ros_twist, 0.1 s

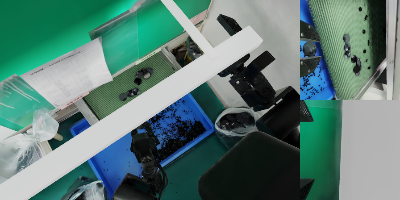R 438 -223 609, 99 6 14, 5 -100 5, 103. L 368 34 224, 77 -30 -57, -31 -95 8, 31. Camera 172 120 1214, 25 -17 -95, -56 -83 0

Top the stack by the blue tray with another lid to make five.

right_twist: {linear: {x: 0.000, y: 0.000, z: 0.000}, angular: {x: 0.00, y: 0.00, z: 0.00}}
right_gripper: {position: 0.103}
left_twist: {linear: {x: -0.247, y: 0.078, z: -0.081}, angular: {x: -0.01, y: -0.16, z: -0.04}}
left_gripper: {position: 0.025}
